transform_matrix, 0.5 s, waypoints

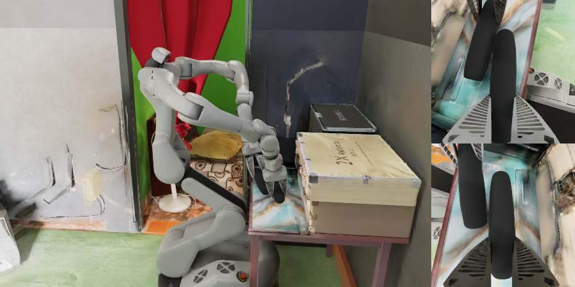R 296 -225 36, 18 36 -92, 98 3 21, 45. L 208 -38 34, 26 -28 -92, -95 -23 -20, 43. Base. Camera 177 -1789 840, -10 93 -34, 99 11 0
right matrix: -0.102 0.978 0.183 0.296 0.934 0.031 0.355 -0.225 0.342 0.207 -0.917 0.036; gripper: 0.045
left matrix: 0.158 -0.952 0.261 0.208 -0.932 -0.231 -0.281 -0.038 0.328 -0.199 -0.924 0.034; gripper: 0.043
base: 0.000 0.000 0.000

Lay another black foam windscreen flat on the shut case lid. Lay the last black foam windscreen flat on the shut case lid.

right matrix: -0.085 0.980 0.182 0.299 0.935 0.015 0.354 -0.196 0.344 0.200 -0.918 0.129; gripper: 0.030
left matrix: 0.116 -0.963 0.245 0.211 -0.935 -0.189 -0.300 -0.009 0.335 -0.194 -0.922 0.129; gripper: 0.030
base: 0.000 0.000 -0.002
